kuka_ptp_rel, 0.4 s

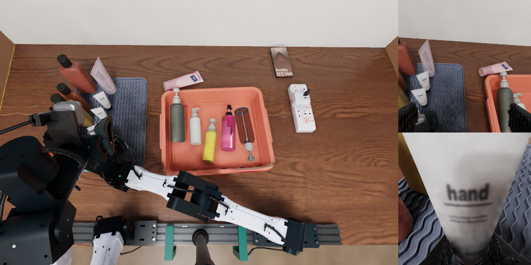R joints 72 166 134 7 39 18, 325 378 39, 82 46 -34, 49 -87 -1, 29. L joints 9 40 60 -45 13 0, 247 260 354, 91 -6 -41, -2 -100 9, 71. Camera 53 30 802, 36 -1 -93, 1 -100 2

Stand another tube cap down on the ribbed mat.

R: PTP_REL {A1 0.34, A2 0.06, A3 0.09, A4 0.01, A5 0.10, A6 0.21}
R: GRIP(67.2)
L: GRIP(71.8)
